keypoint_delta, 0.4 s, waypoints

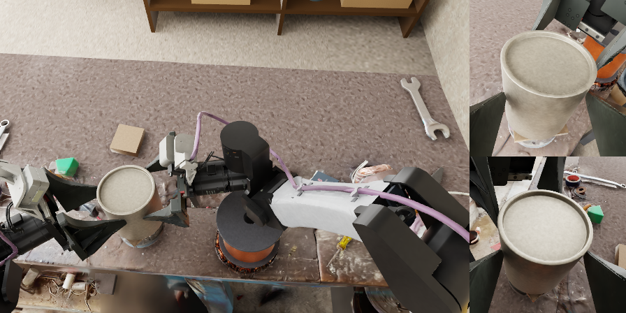R -154 554 288, -99 7 -9, -10 -15 98, 87. L -224 558 264, 82 5 58, 57 -19 -80, 86. Camera 715, 0 84 55, 100 0 0

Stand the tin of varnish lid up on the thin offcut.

R506498499501501498499500498 L494499496503498495499498504
